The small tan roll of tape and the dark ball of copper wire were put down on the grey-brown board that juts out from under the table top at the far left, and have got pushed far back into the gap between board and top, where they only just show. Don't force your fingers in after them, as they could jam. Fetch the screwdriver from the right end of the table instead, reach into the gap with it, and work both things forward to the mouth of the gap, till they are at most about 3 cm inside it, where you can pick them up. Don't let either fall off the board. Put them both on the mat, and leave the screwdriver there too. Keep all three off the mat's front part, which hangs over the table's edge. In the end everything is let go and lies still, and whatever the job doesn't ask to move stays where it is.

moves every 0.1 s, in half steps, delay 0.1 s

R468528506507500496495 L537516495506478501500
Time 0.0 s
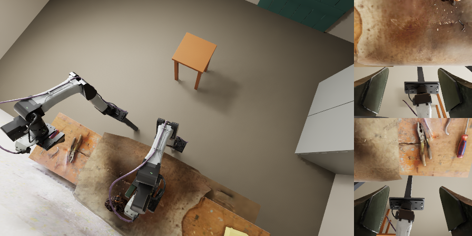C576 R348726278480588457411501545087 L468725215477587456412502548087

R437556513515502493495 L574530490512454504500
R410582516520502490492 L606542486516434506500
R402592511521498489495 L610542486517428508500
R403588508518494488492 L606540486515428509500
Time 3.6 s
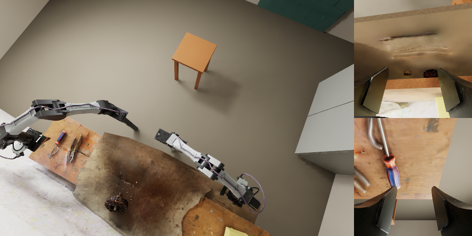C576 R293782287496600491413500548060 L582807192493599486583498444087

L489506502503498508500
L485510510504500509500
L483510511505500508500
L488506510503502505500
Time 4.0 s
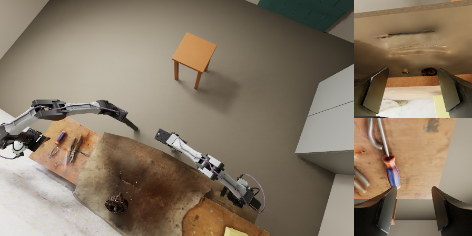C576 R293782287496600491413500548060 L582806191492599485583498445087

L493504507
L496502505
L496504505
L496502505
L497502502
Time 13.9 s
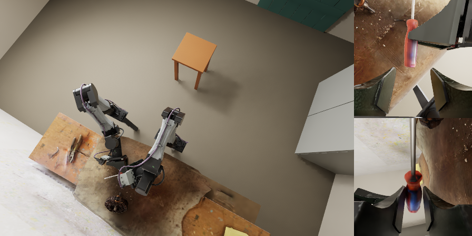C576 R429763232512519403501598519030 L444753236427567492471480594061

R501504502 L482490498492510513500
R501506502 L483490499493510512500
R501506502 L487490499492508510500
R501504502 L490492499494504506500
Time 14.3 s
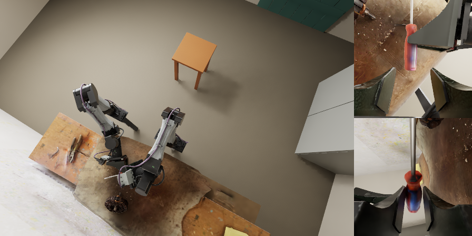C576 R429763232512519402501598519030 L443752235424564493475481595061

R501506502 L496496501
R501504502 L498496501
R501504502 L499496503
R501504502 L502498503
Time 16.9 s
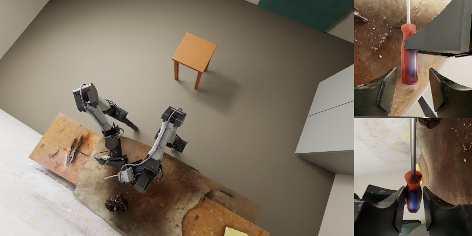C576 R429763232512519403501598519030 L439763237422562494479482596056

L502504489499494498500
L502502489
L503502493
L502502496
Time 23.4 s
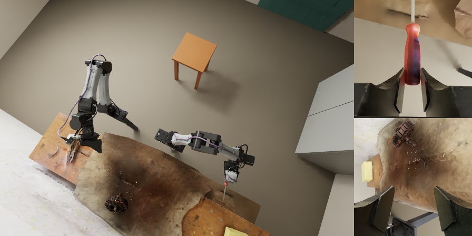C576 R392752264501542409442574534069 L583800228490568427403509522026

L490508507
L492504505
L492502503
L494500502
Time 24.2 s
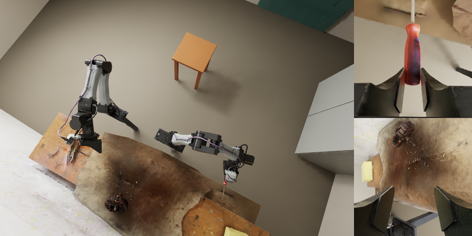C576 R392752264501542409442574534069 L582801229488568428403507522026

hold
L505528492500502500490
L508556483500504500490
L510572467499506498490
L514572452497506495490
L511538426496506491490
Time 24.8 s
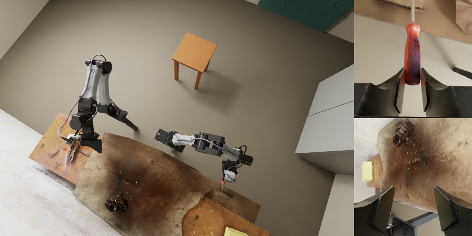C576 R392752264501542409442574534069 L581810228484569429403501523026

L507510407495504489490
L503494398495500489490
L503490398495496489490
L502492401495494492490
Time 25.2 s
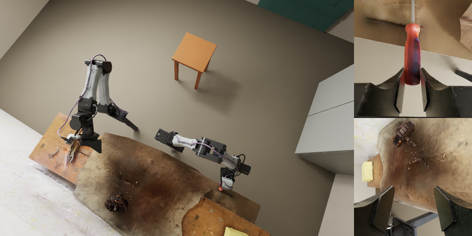C576 R392751263501542409442574534069 L578814216481569430404503528026

L502492403496492493490
L502492403496492493490
L502494401496492493490
L502496403496492493490
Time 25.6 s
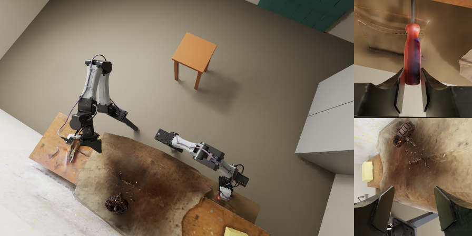C576 R392751263501542409442574534069 L575814203482569430404503529026

L501496406497492495490
L505496420498492494490
L510494431500492493490
L521494448500492493490
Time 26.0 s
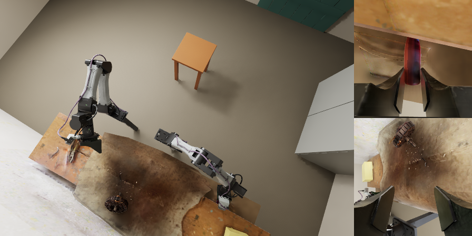C576 R392751263501542409442574534069 L572815191482570431404503528026

L532494458499494491490
L531496468499486496490
L524498478500476500490
L520500480502470506490
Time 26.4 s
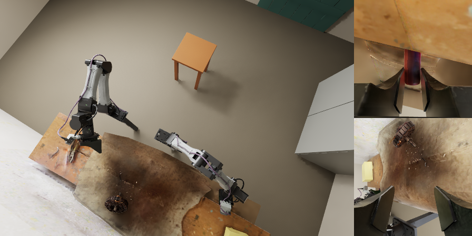C576 R392751263501542409442574534069 L575814186485571431403504525026

L524498475498466508490
L532498472499462510490
L539498472498460511490
L542496473498458511490
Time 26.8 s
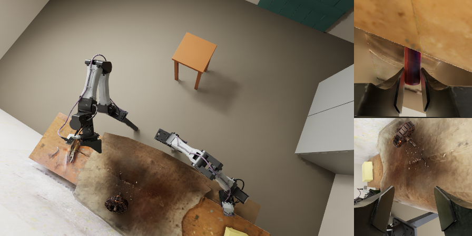C576 R392751263501542409442574534069 L576815185489572431401496511026

L540496474497458509490
L540494477495458510490
L541494476494458509490
L541494476494456509490
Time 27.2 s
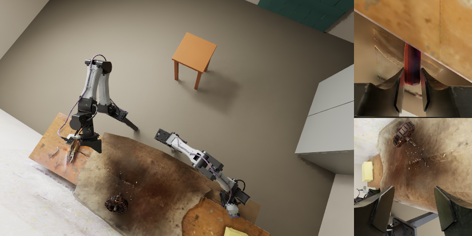C576 R392751263501542409442574534069 L578815184494572431401488496026

L540494474493456507490
L540492474493454504490
L541492476492454503490
L540492477491454501490
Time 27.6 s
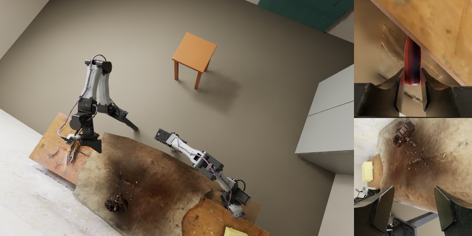C576 R392751263501542409442574534069 L581815183502572431405479476026

L538494478490454499490
L531496478490454499490
L529494479491452497490
L528492477492452495490
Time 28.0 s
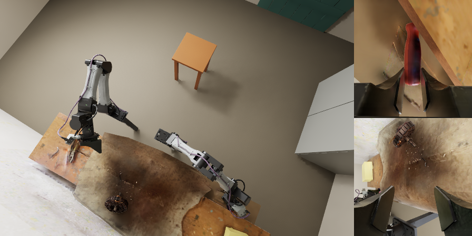C576 R392751263501542409442574534069 L584816182512572432412475458026

L530488480495450492490
L532484484495450489490
L535482487495448489490
L536478489496448486490
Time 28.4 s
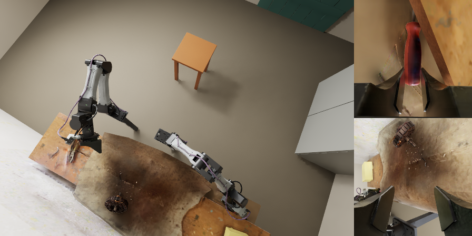C576 R392751263501542409442574534069 L585817180522573435422474444026

L538476492497446485490
L542476502499448484490
L542476509499452484490
L538476511497462485490
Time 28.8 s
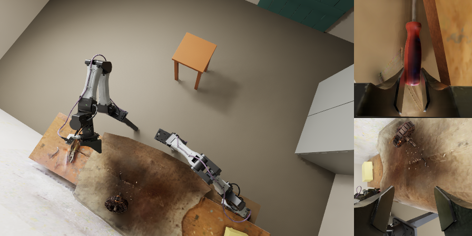C576 R392751263501542409442574534069 L587818179536573442434476429026

L536474515497472485490
L534474516498480487490
L534474519497484488490
L536474522497486488490
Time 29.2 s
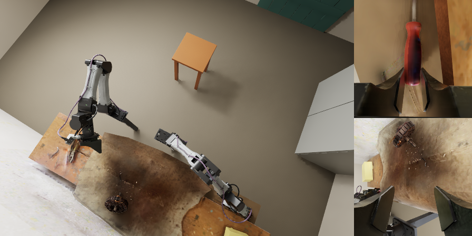C576 R392751263501542409442574534069 L589818179541574446439478424026

L538474525497486488490
L534474523497486488490
L530474516497488488490
L524474511497490488490
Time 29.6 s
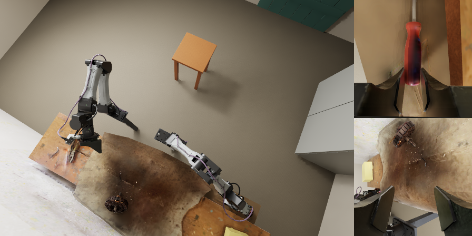C576 R392751263501542409442574534069 L590818181542574447441478422026

L523474509497490488490
L521474510497490488490
L523474509497490488490
L522474507495492489490
L520476501495494492490
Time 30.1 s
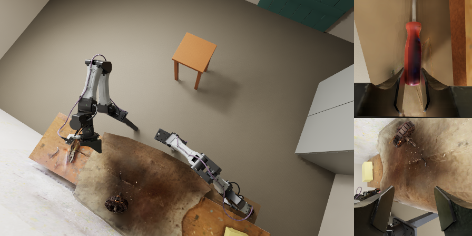C576 R392751263501542409442574534069 L591818183544573448442479421026

L516476495495496492490
L511476488493498493490
L506476484494500494490
L505476482492502495490
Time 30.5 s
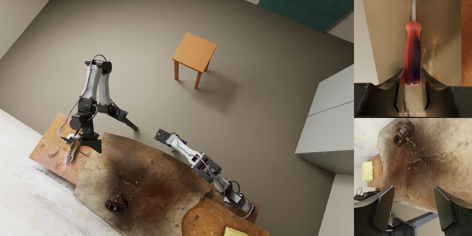C576 R392751263501542409442574534069 L593818185547573451444481419026

L505478482493502497490
L504482483493502497490
L501488487
L501494490
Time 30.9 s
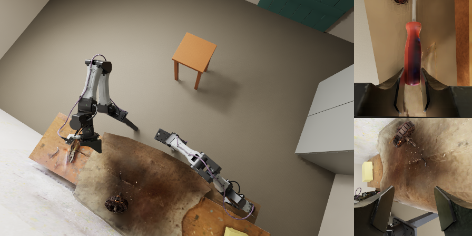C576 R392751263501542409442574534069 L594815184549571449444481419026

L501496494
L499496496
L499496496
L499496496
L501496497
L501496497
L499496496
L501496497
L501496497
L501498497
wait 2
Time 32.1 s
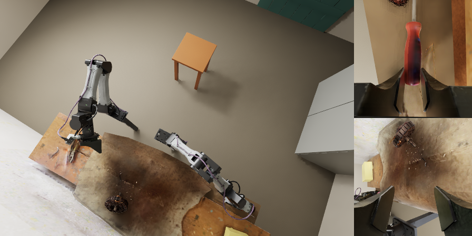C576 R392751263501542409442574534069 L594815184549570449444480420026

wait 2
L486480504
L473462510
L478430524502504499490
L480416539506506501490
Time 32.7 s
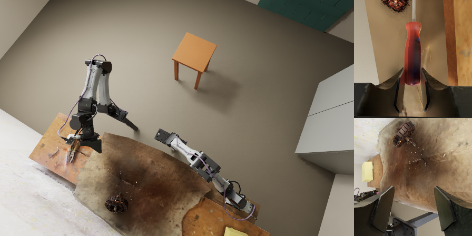C576 R392751263501542409442574534069 L594811183550569447444480420026

L483448569513524498490
L477492596523542495490
L474540622530556490490
L469566625534564490490
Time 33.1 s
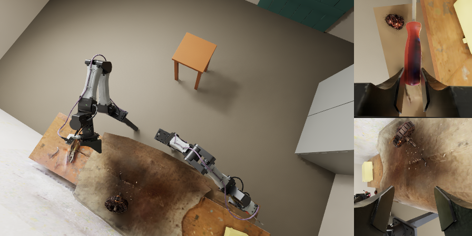C576 R392751263501542409442574534069 L595791188551562440434483427026

L460568612530572488490
L458552597527576483490
L454540587523580480490
L454534583520580480490
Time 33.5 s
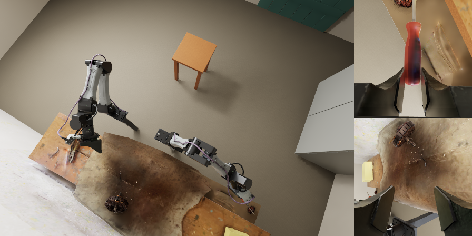C576 R392751263501542409442574534069 L595796205539565435415498447026

L447538577521580481490
L438544574522580486490
L429548567523580488490
L423550565521580489490
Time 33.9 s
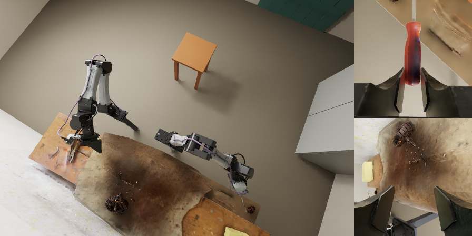C576 R392751263501542409442574534069 L595795216527565429404516478026

L422546563521580489490
L422540560520580490490
L423536557520580490490
L425528553517580489490
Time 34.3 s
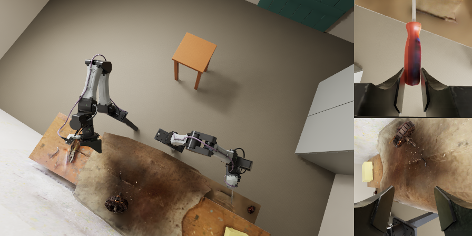C576 R392751263501542409442574534069 L590798225512571430405529514026

L434526538511560498490
L438526526507540507490
L442526514503522515490
L448526508502514518490
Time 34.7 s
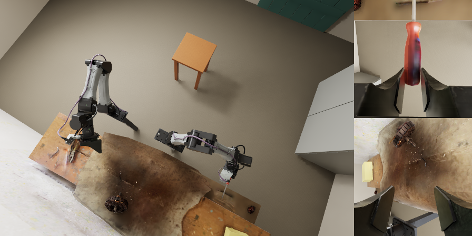C576 R392751263501542409442574534069 L588798229503574433416537538026

L451524508501510521490
L451524508501508521490
L453524509501504521490
L463524510502502518490
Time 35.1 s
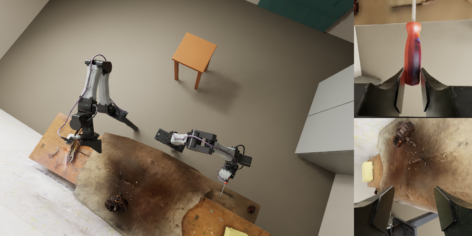C576 R392751263501542409442574534069 L586799229499574433417537542026

L470522510504500517490
L475522509503500515490
L481520508502500511490
L489518505503498508490
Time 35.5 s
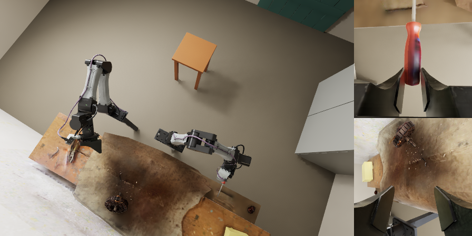C576 R392751263501542409442574534069 L583799230495574433416533543026

L492518503
L496514501
L498510501
L500504500
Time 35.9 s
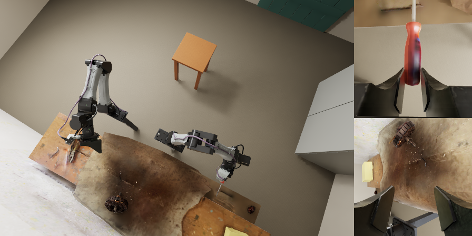C576 R392751263501542409442574534069 L582801230493574434415531543026

hold
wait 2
L502528496501500502490
L502558492501500504490
L495572474
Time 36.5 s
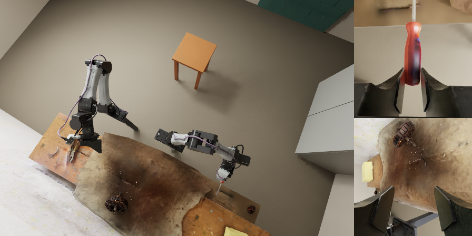C576 R392751263501542409442574534069 L581803230492575434414529543026

L491572461499500503490
L488536434
L490508416496500491490
L489494409497498488490
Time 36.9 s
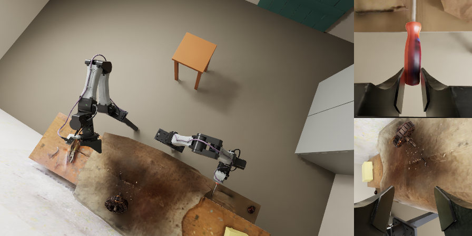C576 R392751263501542409442574534069 L577814227486575435413522544026

L489490409498496489490
L494486413498494489490
L498482413497492488490
L498482416498492487490
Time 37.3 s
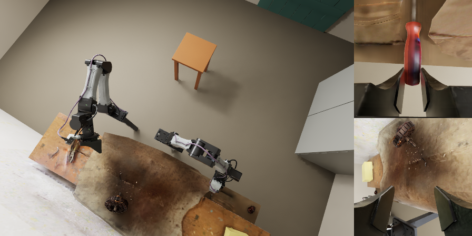C576 R392751263501542409442574534069 L569816212485575436414521546026

L496484417500494486490
L501486432506494484490
L512486445510494482490
L528486455511492481490
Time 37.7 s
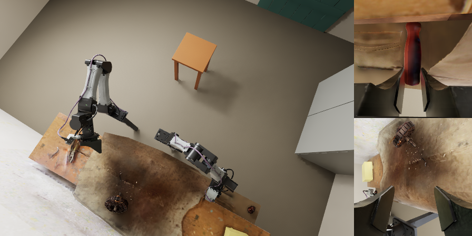C576 R392751263501542409442574534069 L563816201485577438414521547026

L539486458513492480490
L538490470510486486490
L531494482510480493490
L523496492510472501490
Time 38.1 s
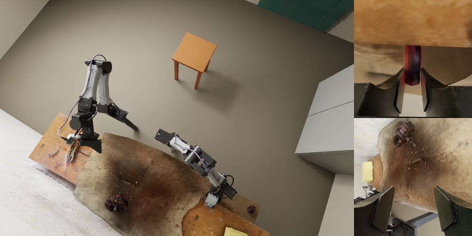C576 R392751263501542409442574534069 L565815196490580441414523545026

L523494492510466505490
L524494489510464508490
L526494488510462508490
L526494488508460509490
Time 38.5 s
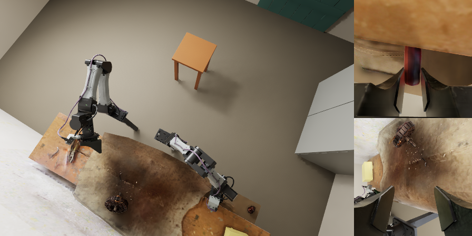C576 R392751263501542409442574534069 L565815196493582443407515534026

L526494488508460509490
L525492486507458507490
L525492486507458507490
L525492486504458507490
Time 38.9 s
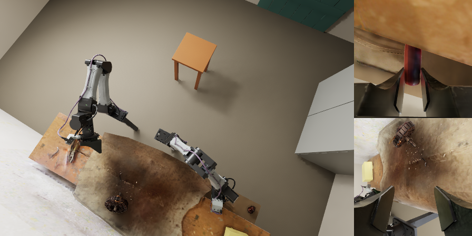C576 R392751263501542409442574534069 L566815195496584445402506517026

L526492485504458507490
L525492486503458505490
L525490484502458503490
L524490482501458504490
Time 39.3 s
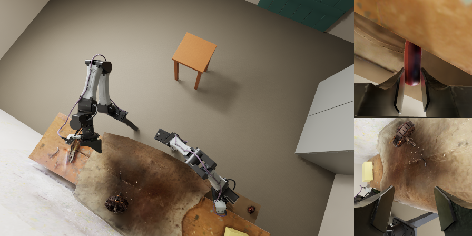C576 R392751263501542409442574534069 L566816195499585447400498499026

L526490481499456503490
L532488479498456501490
L535488477497456499490
L537488476497456499490
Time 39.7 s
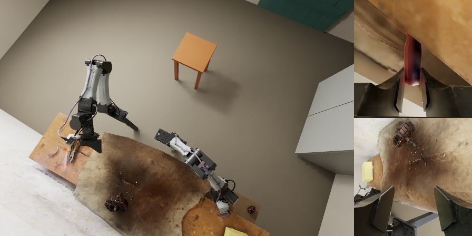C576 R392751263501542409442574534069 L565816195501586449403490480026

L539488475494456499490
L540488474494456499490
L540486474493456497490
L540486474492456495490
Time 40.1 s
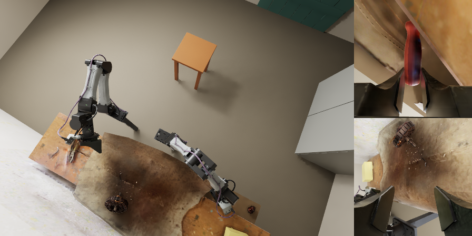C576 R392751263501542409442574534069 L565816195505586450409483462026

L540486474493454493490
L540486474496454486490
L539488475498456482490
L543488486501460480490
